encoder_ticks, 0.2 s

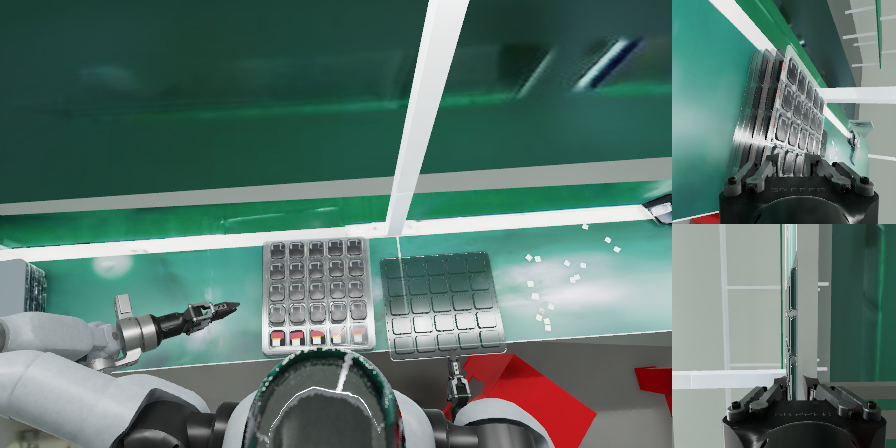R joints -93 43 -30 78 149 25 -79, 213 -281 4, 99 11 -2, -2 0 -100, 17. L joints 117 21 -2 -110 -139 2 51, 275 238 143, 41 -79 -46, 21 -41 89, 28. Camera 10 -12 1287, 39 2 -92, 4 -100 -1
988,2541,1702,2935,3741,2334,1150,17,3380,2290,2030,792,463,2069,2625,28

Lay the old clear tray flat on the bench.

985,2543,1704,2933,3741,2333,1145,17,3380,2290,2030,792,463,2069,2625,28
